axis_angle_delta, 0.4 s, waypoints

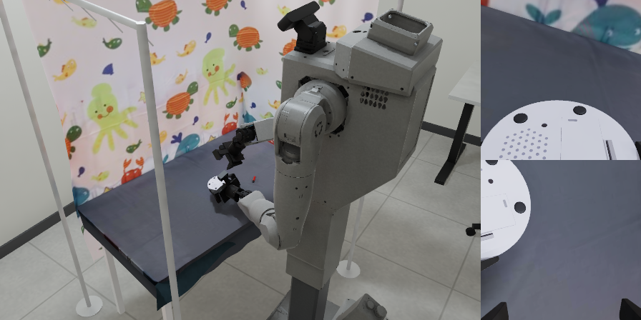R 555 -167 144, 52 4 -85, 81 -33 48, 66. L 541 -93 69, 95 -24 -17, -19 -94 29, 88. Base. Camera -483 1163 1309, 48 -67 -56, -81 -58 0

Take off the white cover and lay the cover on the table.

right position: 0.7 1.6 -2.4; rotation: -0.32 0.94 -0.10 12.0; gripper: 6.6
left position: -0.9 -1.5 -2.7; rotation: 0.93 -0.32 0.18 15.1; gripper: 4.7
base: 0.0 0.0 0.0
